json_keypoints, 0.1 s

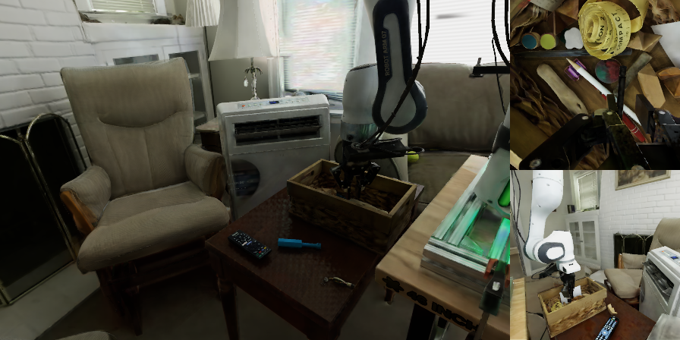R 324 18 86, -1 1 -100, 60 80 0, 22. Camera -13 666 512, 68 -59 -43, -68 -73 -7
{"arm": {"points": [325.2, 17.0, 206.5, 311.6, 1.6, 86.4, 336.8, 35.0, 86.6]}}

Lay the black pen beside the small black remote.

{"arm": {"points": [328.8, 16.7, 195.6, 315.7, 0.5, 75.6, 341.6, 33.6, 75.6]}}
